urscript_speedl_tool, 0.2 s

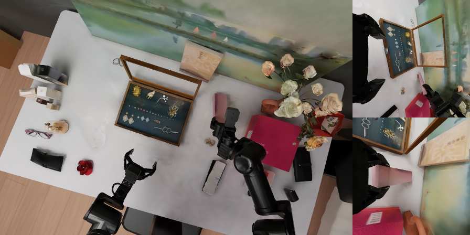R 207 1032 52, 7 87 49, 98 2 -19, 59. L -140 1005 -98, 39 60 70, 87 3 -50, 107. Camera 1171, 0 100 7, 100 0 0

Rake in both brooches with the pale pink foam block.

speedl(in_tool([-0.102, 0.008, -0.044, 0.01, -0.01, -0.02]), a=5) # right
rq_move(207) # right
speedl(in_tool([0.000, 0.000, 0.000, 0.00, 0.00, 0.00]), a=5) # left
rq_move(0) # left
